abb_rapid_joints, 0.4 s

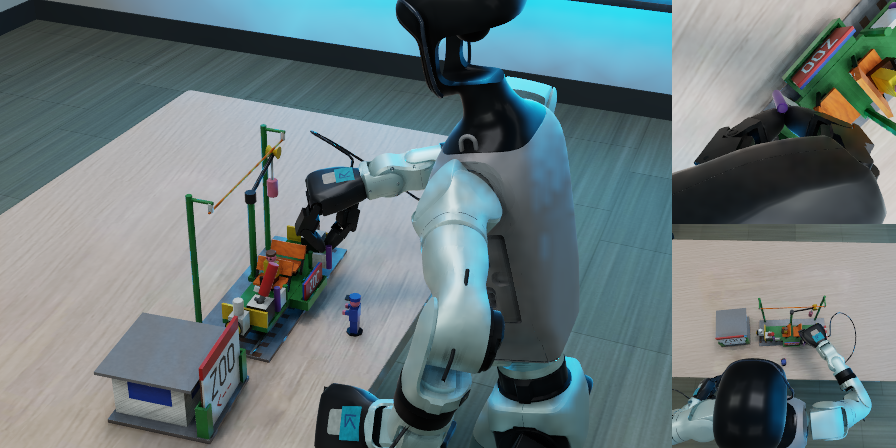R joints -21 -47 26 -3 -52 -5 1, 283 -129 69, 11 12 -99, 67 72 16, 0, tips -9 80 121, -7 86 120, -47 42 56. L joints 39 76 -27 -9 -4 -32 39, 62 184 60, -6 -82 -57, 100 -7 0, 30, tips 11 60 126, 12 98 130, 46 40 54. Camera -291 1056 861, 37 -79 -50, -91 -42 0
T_ROB_R: MoveAbsJ [-20.7,-46.6,26.3,-2.9,-51.6,-4.8,0.7], vmax, fine, tool0;
T_ROB_R: g_MoveTo 0.0;
T_ROB_R: Set_thumb [-8.6,79.7,121.5];
T_ROB_R: Set_index [-7.0,86.2,119.5];
T_ROB_R: Set_middle [-46.9,42.4,55.7];
T_ROB_L: MoveAbsJ [39.2,75.7,-26.9,-8.7,-3.7,-32.1,38.9], vmax, fine, tool0;
T_ROB_L: g_MoveTo 30.0;
T_ROB_L: Set_thumb [11.4,60.3,126.4];
T_ROB_L: Set_index [11.6,97.9,129.8];
T_ROB_L: Set_middle [45.7,39.5,54.3];

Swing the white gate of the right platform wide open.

T_ROB_R: MoveAbsJ [-20.6,-44.9,27.0,-4.5,-52.9,-2.9,1.2], vmax, fine, tool0;
T_ROB_R: Set_thumb [-8.6,79.8,121.4];
T_ROB_R: Set_index [-7.0,86.3,119.6];
T_ROB_R: Set_middle [-46.9,42.4,55.6];
T_ROB_L: g_MoveTo 36.0;
T_ROB_L: Set_thumb [11.3,60.4,126.4];
T_ROB_L: Set_index [11.5,97.6,129.7];
T_ROB_L: Set_middle [45.7,39.5,54.2];
